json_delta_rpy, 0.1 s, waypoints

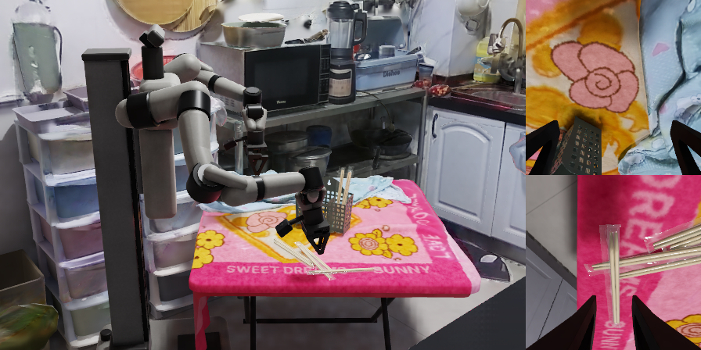R 427 -249 87, 20 0 -98, 0 100 0, 29. L 303 180 189, -1 1 -100, -1 100 1, 89. Camera 37 -1744 871, 14 93 -34, 99 -15 0

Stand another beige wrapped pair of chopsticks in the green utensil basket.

{"right": {"position": {"x": -1.7, "y": -1.8, "z": -10.4}, "rotation": {"roll": 0.0, "pitch": -0.9, "yaw": 1.4}, "grip": 0.33}, "left": {"position": {"x": 0.2, "y": 0.0, "z": 0.0}, "rotation": {"roll": 0.0, "pitch": 0.0, "yaw": 0.1}}}
